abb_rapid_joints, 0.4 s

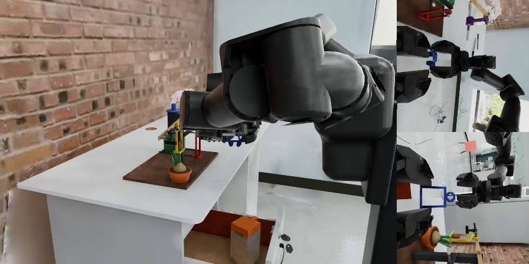R joints 72 -109 -34 -125 -68 -32 30, 300 -35 115, 2 100 -7, 100 -3 -8, 43. L joints 27 107 19 -139 81 2 -33, 289 38 164, -2 -93 -37, -100 -2 10, 23. Camera 55 958 423, 34 -90 -27, -94 -35 0
T_ROB_R: MoveAbsJ [71.7,-108.8,-33.8,-125.0,-67.6,-32.0,29.7], vmax, fine, tool0;
T_ROB_R: g_MoveTo 42.5;
T_ROB_L: MoveAbsJ [27.4,106.6,19.5,-139.0,81.4,2.1,-33.1], vmax, fine, tool0;
T_ROB_L: g_MoveTo 23.4;

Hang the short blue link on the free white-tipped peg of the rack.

T_ROB_R: MoveAbsJ [72.4,-110.4,-33.1,-125.6,-67.6,-33.4,30.0], vmax, fine, tool0;
T_ROB_R: g_MoveTo 0.0;
T_ROB_L: g_MoveTo 23.9;
